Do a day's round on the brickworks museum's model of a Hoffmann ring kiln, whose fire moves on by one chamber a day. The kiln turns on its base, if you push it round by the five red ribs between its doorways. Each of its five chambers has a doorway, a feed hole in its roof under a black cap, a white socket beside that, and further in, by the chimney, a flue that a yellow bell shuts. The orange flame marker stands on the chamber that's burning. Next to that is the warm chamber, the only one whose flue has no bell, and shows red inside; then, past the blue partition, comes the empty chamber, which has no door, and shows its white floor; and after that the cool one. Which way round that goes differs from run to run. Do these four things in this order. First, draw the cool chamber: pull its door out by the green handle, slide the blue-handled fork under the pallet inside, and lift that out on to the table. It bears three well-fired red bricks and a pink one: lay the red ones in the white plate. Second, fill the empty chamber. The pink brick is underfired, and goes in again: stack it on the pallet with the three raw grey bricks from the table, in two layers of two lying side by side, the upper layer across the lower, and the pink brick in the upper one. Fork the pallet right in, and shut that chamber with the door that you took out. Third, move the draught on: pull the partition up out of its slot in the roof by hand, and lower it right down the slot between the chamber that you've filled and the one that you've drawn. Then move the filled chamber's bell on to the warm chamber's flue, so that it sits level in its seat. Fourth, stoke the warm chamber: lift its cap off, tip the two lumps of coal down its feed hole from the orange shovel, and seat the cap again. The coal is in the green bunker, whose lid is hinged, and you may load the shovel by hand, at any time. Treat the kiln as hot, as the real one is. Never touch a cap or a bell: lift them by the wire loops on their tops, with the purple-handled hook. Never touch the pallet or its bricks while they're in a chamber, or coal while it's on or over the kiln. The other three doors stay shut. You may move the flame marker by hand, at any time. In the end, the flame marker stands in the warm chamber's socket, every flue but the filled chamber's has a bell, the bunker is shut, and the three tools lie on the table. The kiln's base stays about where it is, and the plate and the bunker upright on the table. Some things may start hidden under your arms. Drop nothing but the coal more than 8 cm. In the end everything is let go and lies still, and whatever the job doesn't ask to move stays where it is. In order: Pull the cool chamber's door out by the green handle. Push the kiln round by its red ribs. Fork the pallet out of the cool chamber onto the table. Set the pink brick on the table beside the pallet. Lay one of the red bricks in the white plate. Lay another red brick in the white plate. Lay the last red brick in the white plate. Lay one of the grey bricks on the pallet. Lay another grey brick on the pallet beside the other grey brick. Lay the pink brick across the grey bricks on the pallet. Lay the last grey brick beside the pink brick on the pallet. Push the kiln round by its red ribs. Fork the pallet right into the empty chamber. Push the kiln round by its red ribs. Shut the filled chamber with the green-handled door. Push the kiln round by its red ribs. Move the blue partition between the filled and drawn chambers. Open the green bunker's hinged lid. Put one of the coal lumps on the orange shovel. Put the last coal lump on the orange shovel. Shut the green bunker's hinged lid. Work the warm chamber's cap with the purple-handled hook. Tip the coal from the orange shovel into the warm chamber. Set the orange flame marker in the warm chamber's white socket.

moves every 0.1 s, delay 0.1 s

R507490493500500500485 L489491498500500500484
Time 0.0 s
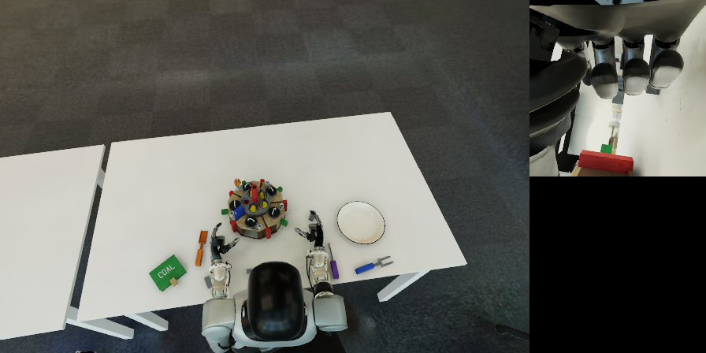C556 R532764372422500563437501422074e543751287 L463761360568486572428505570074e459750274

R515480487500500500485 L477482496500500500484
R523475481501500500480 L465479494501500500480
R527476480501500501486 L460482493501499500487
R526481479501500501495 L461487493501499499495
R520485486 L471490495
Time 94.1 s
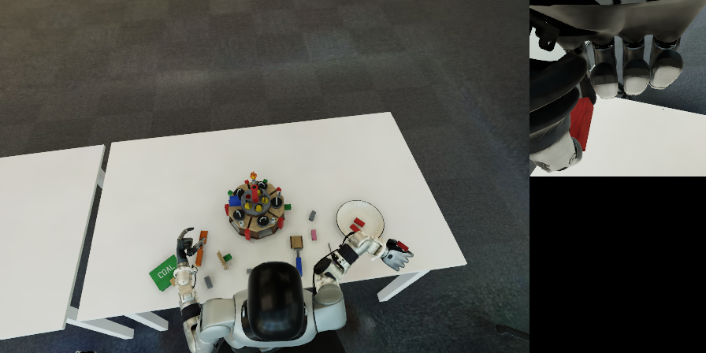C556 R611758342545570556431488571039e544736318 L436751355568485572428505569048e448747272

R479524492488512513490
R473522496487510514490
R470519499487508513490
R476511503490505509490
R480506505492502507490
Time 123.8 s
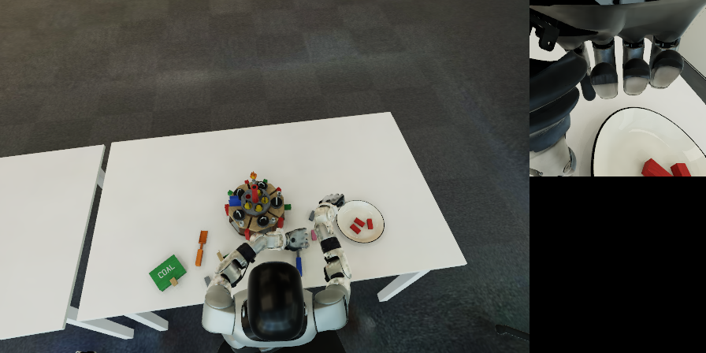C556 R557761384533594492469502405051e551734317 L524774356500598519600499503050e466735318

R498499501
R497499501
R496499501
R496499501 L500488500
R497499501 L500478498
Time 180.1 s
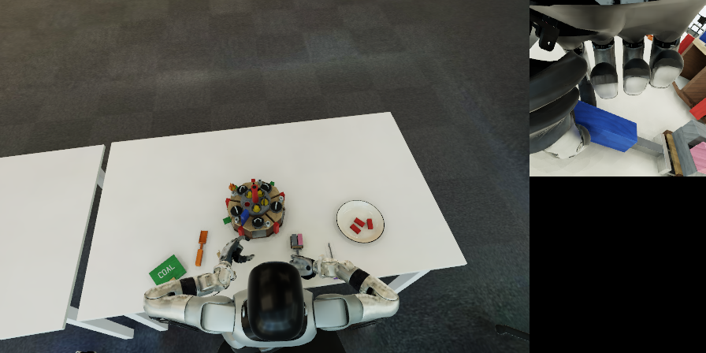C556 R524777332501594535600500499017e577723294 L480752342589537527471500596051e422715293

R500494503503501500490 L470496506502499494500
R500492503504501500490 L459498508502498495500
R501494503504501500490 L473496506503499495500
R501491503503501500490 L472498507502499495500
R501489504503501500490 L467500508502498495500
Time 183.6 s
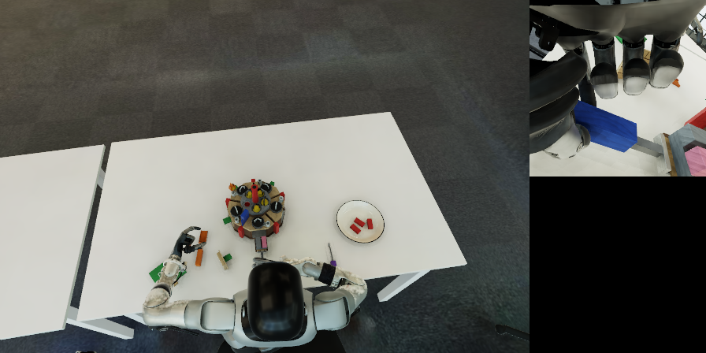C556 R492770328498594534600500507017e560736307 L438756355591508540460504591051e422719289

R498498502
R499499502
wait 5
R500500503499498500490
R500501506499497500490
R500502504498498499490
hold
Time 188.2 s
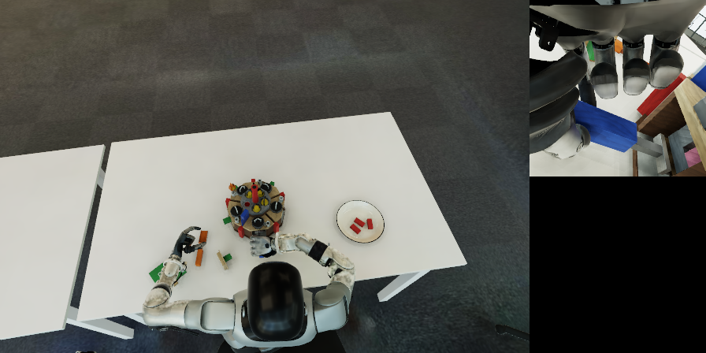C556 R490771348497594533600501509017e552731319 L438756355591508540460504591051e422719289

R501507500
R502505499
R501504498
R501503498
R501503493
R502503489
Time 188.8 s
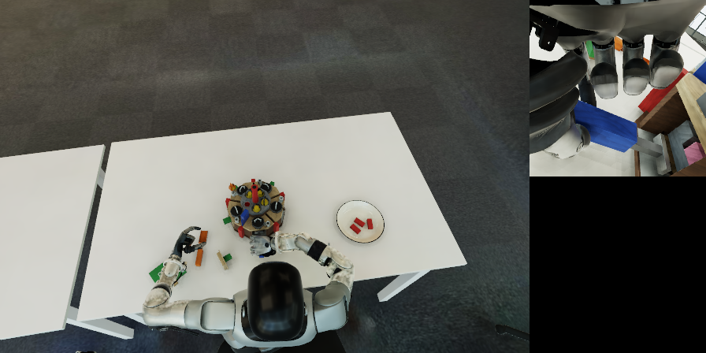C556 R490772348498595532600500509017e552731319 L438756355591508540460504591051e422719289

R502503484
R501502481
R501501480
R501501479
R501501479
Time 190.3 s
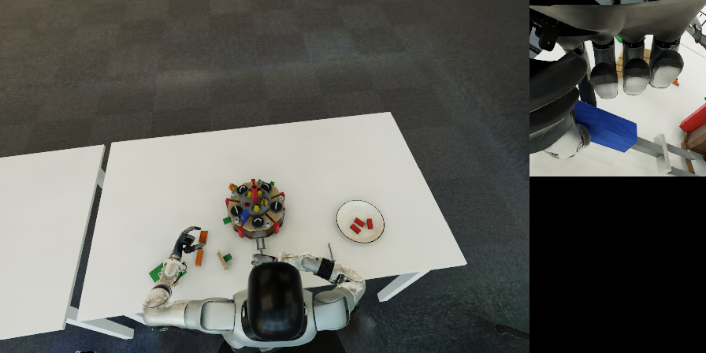C556 R492770330498594533600499509017e560735309 L438756355591508540460504591051e422719289

R500499488
R500500490
R500501493
R500502495
R500502496
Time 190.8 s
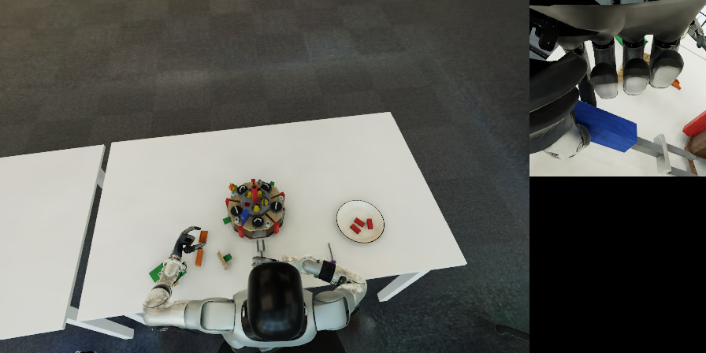C556 R493769328498594533600499509017e560736308 L438756355591508540460504591051e422719289

R500502495
R500502496
R500502496
R500502498
R500501498
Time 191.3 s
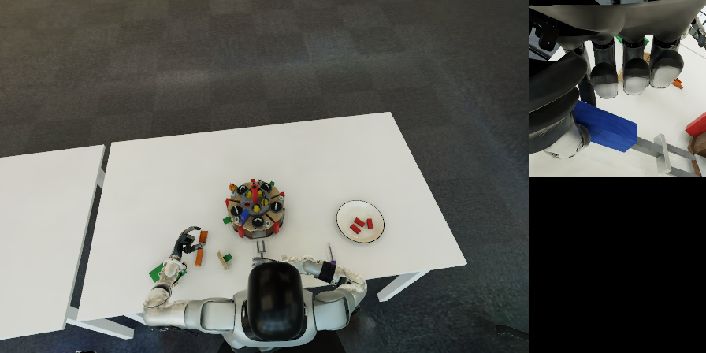C556 R493770327498595532600499509017e561736308 L438756355591508540460504591051e422719289

hold
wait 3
R514496503500507500490
R528492506501514500490
R538491509501516500490
R536491510502512502490
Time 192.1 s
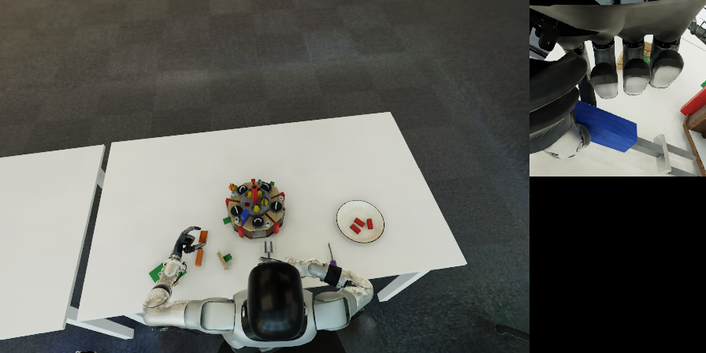C556 R503769328504595531600497495017e568732302 L438756355591508540460504591051e422719289

R534493510502509502490
R535496510502509502490
R535497510502509502490
R535498510502509502490
R535502512503511502490
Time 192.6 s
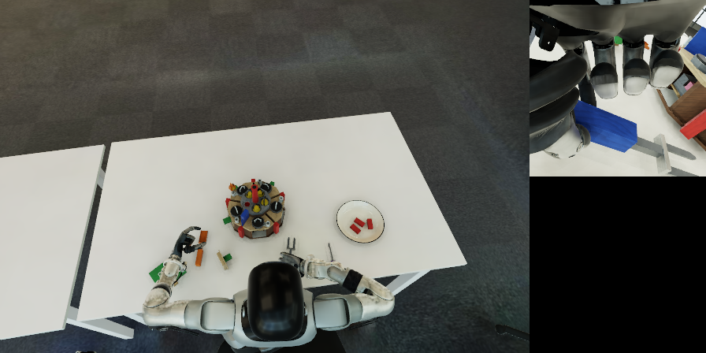C556 R519769331508595531598498481017e576724294 L438756355591508540460504591051e422719289

R537506513503513501490
R534507513503512500490
R526510511503510499490
R518513509503509499490
R512511507502506499490
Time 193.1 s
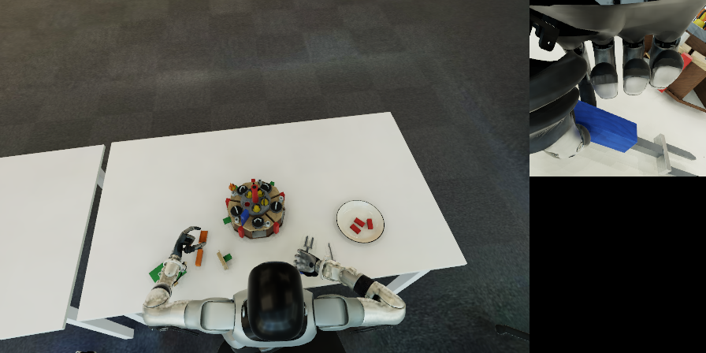C556 R530773334511594531594500466017e579721289 L438756355591508540460504591051e422719289

R508505505501503499490
R505506502
R503508501
R504508502
R504507501
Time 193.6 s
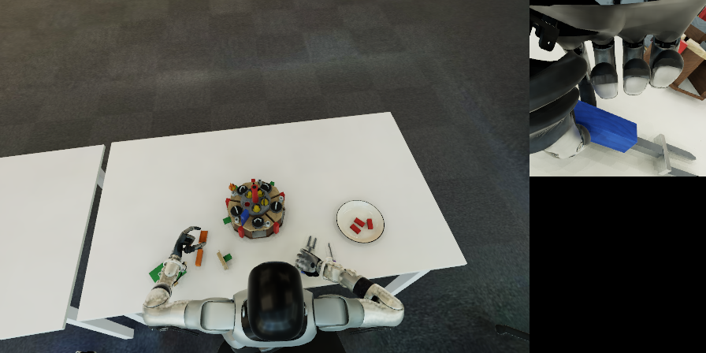C556 R530776335511594531594500465017e578723288 L438756355591508540460504591051e422719289

R504505501
R503503501
R504502501501501498522
R504502501500501498522
R503502501500500499514
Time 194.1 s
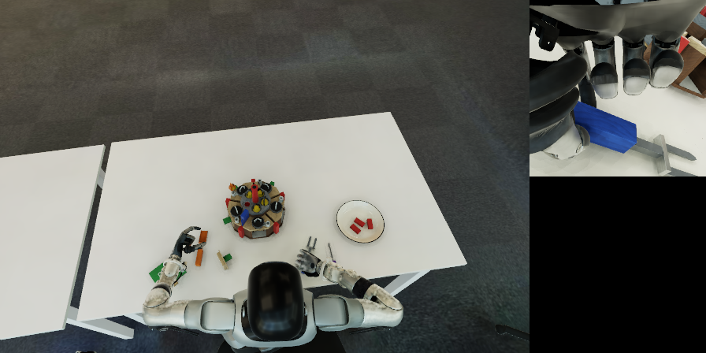C556 R531776335512594532593500464030e578723288 L438756355591508540460504591051e422719289

R502501500
hold
hold
hold
R500490498
R499479496
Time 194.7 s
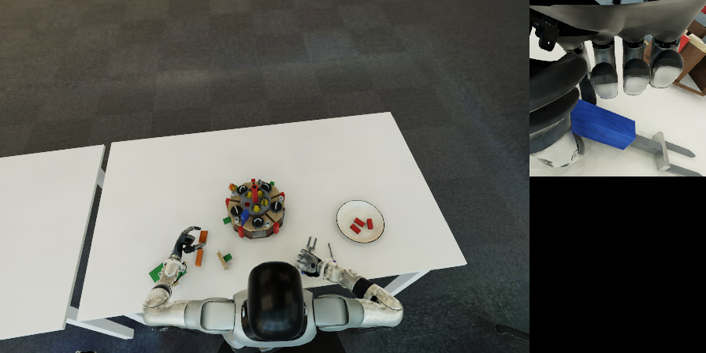C556 R532776335513594532594499465031e578722288 L438756355591508540460504591051e422719289

R496475496500505505500
R491478497499509511500
R489482502500513515500
R488483506500514517500
R484483509500515518500
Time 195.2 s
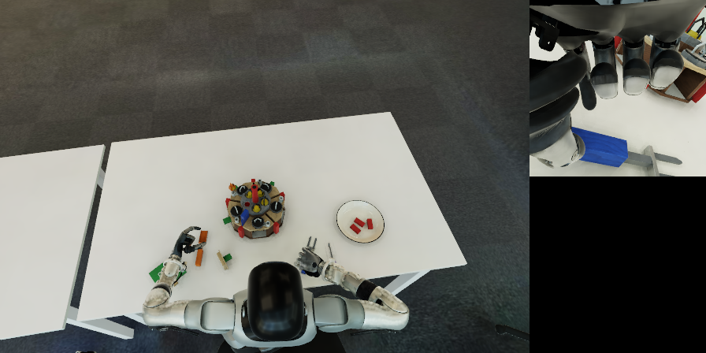C556 R528768334502596529587513452031e579721285 L438756355591508540460504591051e422719289

R481482511500515518500
R478482513499515518500
R478483513499515517500
R477485514499515518500e484530497
R476485516499515517500e480533499
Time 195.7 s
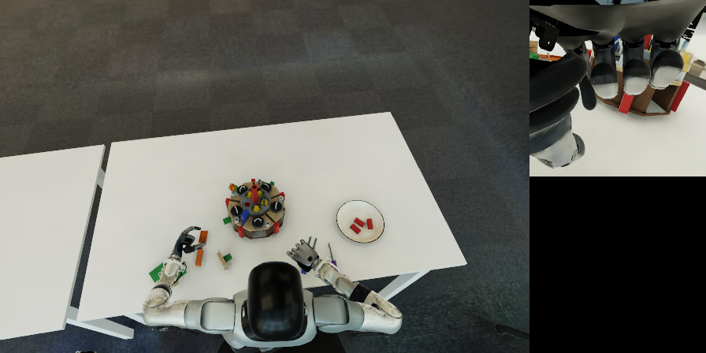C556 R519761339485594530570531435031e575728284 L438756355591508540460504591051e422719289

R477488518499515516500
R479490519500515515500
R480495518499515516500
R481500518498515516500
R483504518499514516500
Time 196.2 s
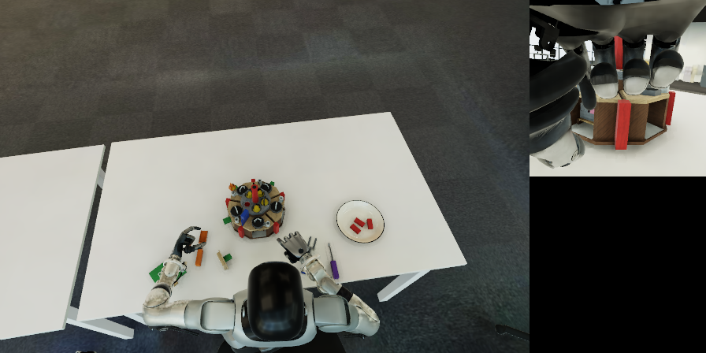C556 R509757347467588533542545421032e564741285 L438756355591508540460504591051e422719289

R485508518499514515500
R489512518500511511500
R491512517500507508500
R493510511500503504500
R493509508499501503500
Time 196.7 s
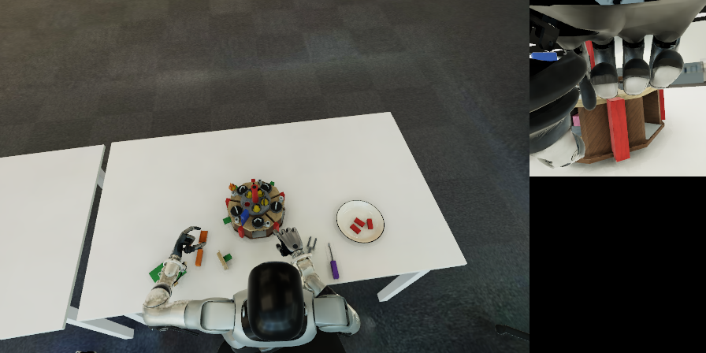C556 R505762355459583538521549416032e554747287 L438756355591508540460504591051e422719289

R493507507
R492506506
R492505504
R493503503
R493502503
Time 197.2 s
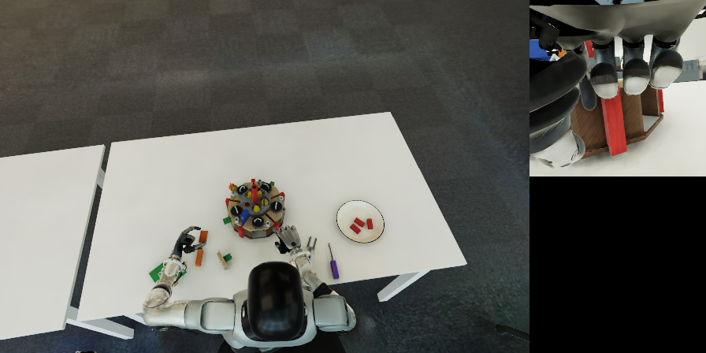C556 R505765358460583538520549415032e552748289 L438756355591508540460504591051e422719289

R492502503
R492502503
R493501502
R494500500
R493498499
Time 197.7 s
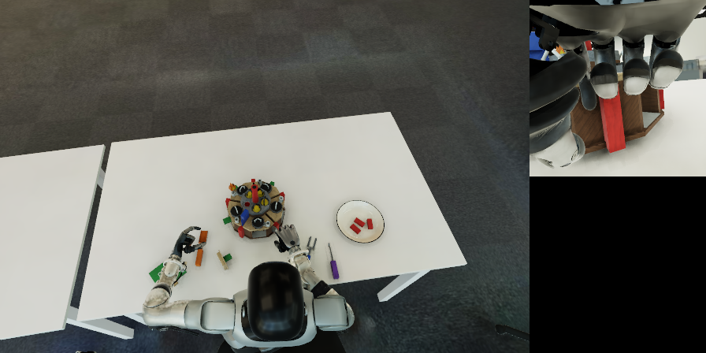C556 R504767360460583538520549415032e551748291 L438756355591508540460504591051e422719289

R494497499
R494497498
R494497498
R495497499
R496497499
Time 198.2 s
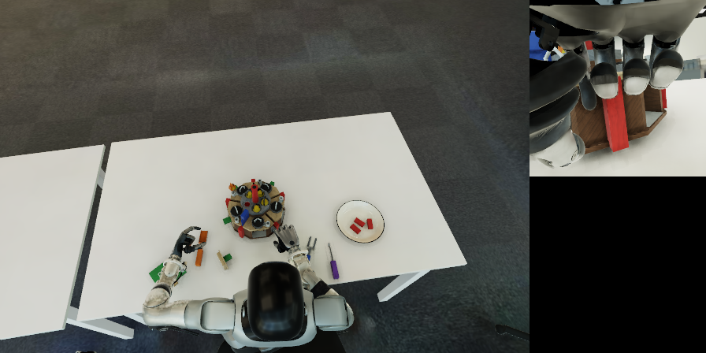C556 R503767360459583538521549415032e551748291 L438756355591508540460504591051e422719289

R498498500
R499498500
hold
hold
hold
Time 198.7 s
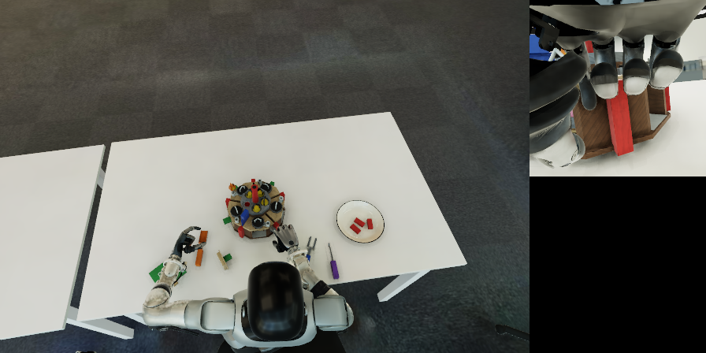C556 R502766360458583538521549416032e552748292 L438756355591508540460504591051e422719289

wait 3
R509500506500497500500
R517500511500494500500
R522501517500491500500
R522501518500492501500
R518501515500496501500
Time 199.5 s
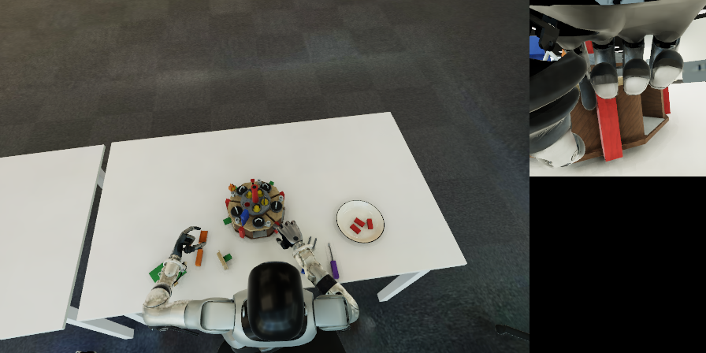C556 R507766364455583533531550419032e556745295 L438756355591508540460504591052e422719289

R517501514499498501500
R515501514499497501500
R516500515500497500500
R515500513
R513500511500500500500
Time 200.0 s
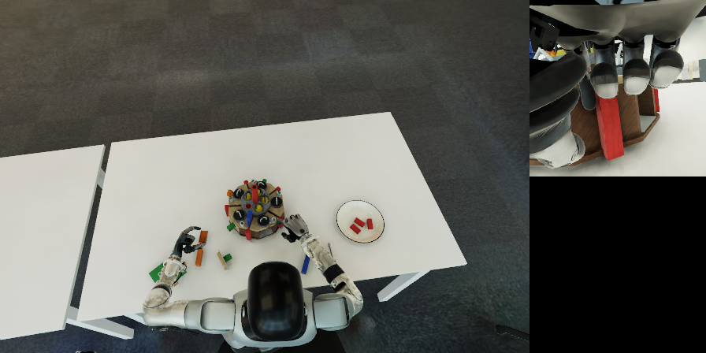C556 R511766368452582530536550421032e558742301 L438756355591508540460504591052e422719289

R513500511500500501500
R513499512
R513499512500500500500
R512499512
R511499509
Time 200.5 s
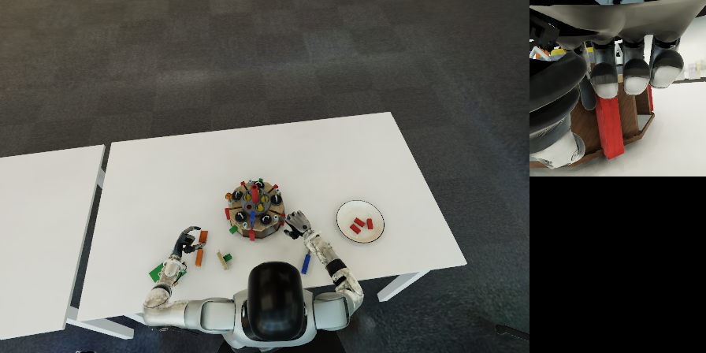C556 R513766371451583527540549423032e559740304 L438756355591508540460504591052e422719289

R509499506
R507499504
R507498505
R507498505
R506498504
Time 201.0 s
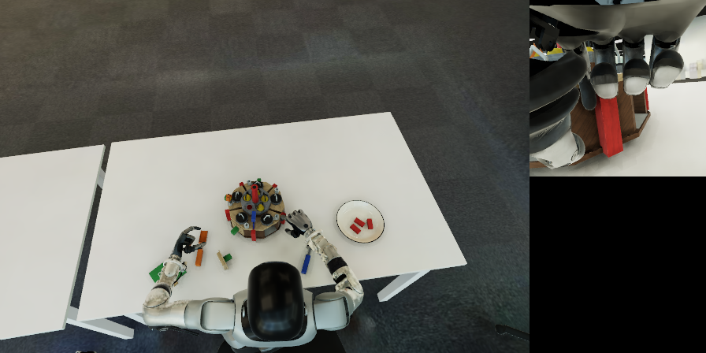C556 R514767372451583527539549422032e559739305 L438756355591508540460504591052e422719289

R505498504
R503498503
R502499501
hold
hold
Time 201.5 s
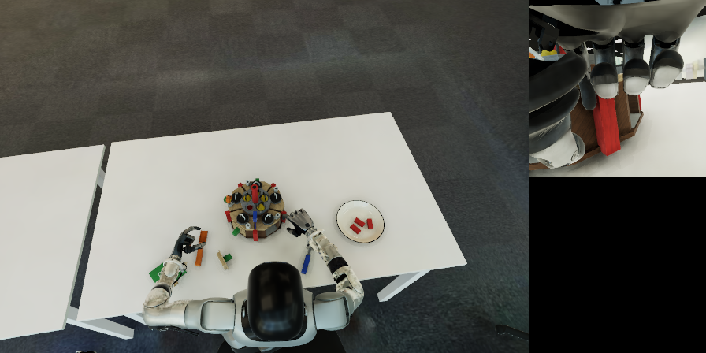C556 R515766373451583529538549422032e560739305 L438756355591508540460504591052e422719289

hold
hold
R508490494
R517481488500499501500
R515479487497503505500
R507483488494506509500
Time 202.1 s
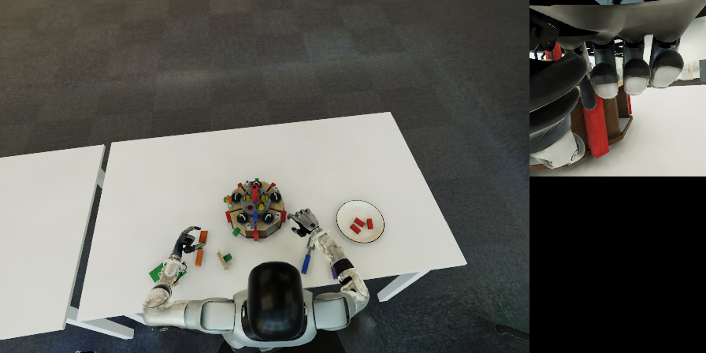C556 R521762371452583529536549420032e563738301 L438756355591508540460504591052e422719289

R504487493492511512500
R506490496492514513500
R505492497491515513500
R505493497491515513500
R504493497491515513500
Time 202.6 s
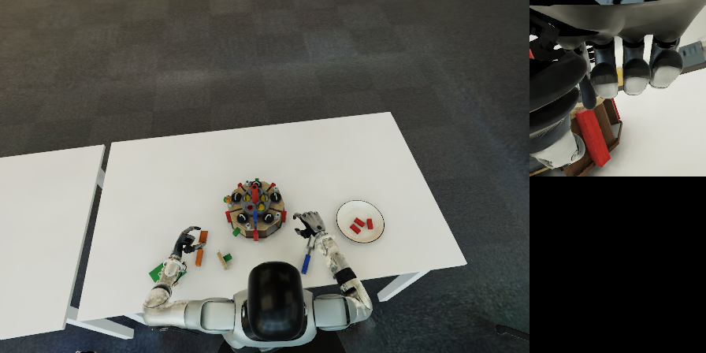C556 R524757369442576531506541409032e563741294 L438756355591508540460504591052e422719289

R504494498491515514500
R502496499490515514500
R502497500490515513500
R500499501490515513500
R499501501490515513500
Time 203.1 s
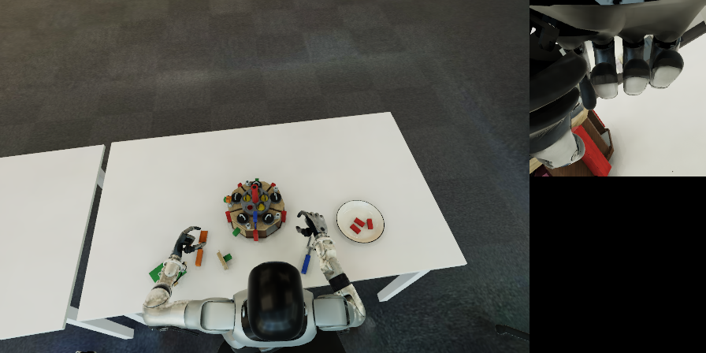C556 R526755369436568536478528407032e558745292 L438756355591508540460504591052e422719289

R496504503490515513500
R494506504490515512500
R490508507490515512500
R488510509490515512500
R484513511492511508500
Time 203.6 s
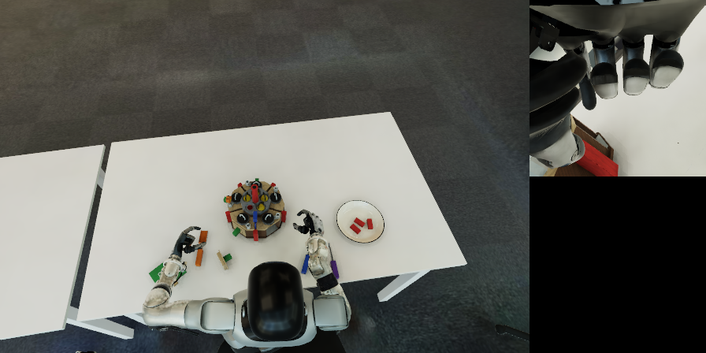C556 R523757373431558543450505414032e548748295 L438756355591508540460504591052e422719289

R483516511494507505500
R482516512497503501500
R479515511
R481512509
R482510506
